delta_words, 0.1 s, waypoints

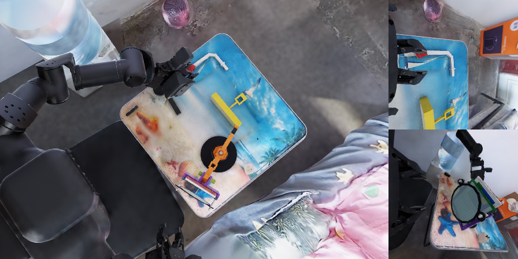R -87 1348 -189, -6 49 87, 72 62 -31, 59. L -11 1428 406, 58 75 31, 53 -6 -84, 40. Camera 1497, 0 99 12, 100 0 0

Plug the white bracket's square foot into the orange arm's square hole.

R right 0 tipaway 0 open 1 L right 2 down 2 away 6 tipaway 0 open 1
